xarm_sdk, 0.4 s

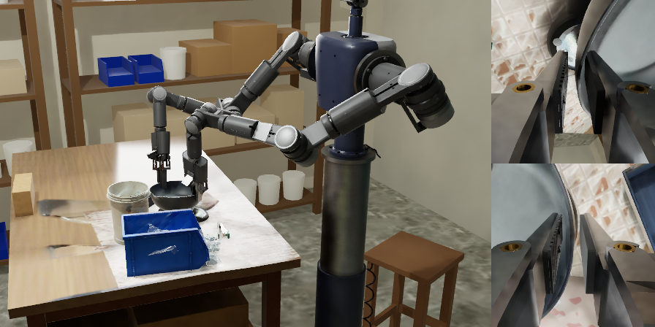R 595 -300 96, 9 35 -93, 33 -89 -30, 13. L 510 -125 107, -12 -43 -89, 55 -78 30, 13. Camera 973 1687 908, -31 -89 -34, -94 33 0
right.set_servo_cartesian([594.9, -300.5, 96.3, -162.2, -11.1, 16.9])
right.set_gripper_position(150)
left.set_servo_cartesian([509.6, -124.9, 106.7, 161.5, 19.5, 28.8])
left.set_gripper_position(144)

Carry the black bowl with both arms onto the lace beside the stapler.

right.set_servo_cartesian([593.8, -297.1, 95.8, -162.4, -11.0, 17.2])
right.set_gripper_position(0)
left.set_servo_cartesian([509.0, -126.6, 107.6, 161.3, 19.4, 28.5])
left.set_gripper_position(0)
